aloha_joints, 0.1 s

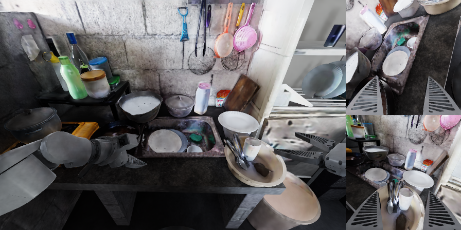R joints -94 -27 61 -135 26 -36 58, 407 -404 239, 81 38 -45, 49 -86 15, 119. L joints 72 61 -8 -154 -2 58 -39, 455 167 146, 61 -35 -71, -79 -36 -50, 117. Base. Camera 51 26 625, 81 -1 -58, -1 -100 0
[1.256, 1.058, -0.135, -2.689, -0.032, 1.007, -0.683, 0.98, -1.637, -0.465, 1.060, -2.364, 0.462, -0.623, 1.007, 0.99, 0.000, 0.000, 0.000]

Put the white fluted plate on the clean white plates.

[1.257, 1.058, -0.135, -2.689, -0.032, 1.008, -0.683, 0.98, -1.637, -0.465, 1.059, -2.364, 0.462, -0.623, 1.007, 0.99, 0.010, 0.000, 0.000]
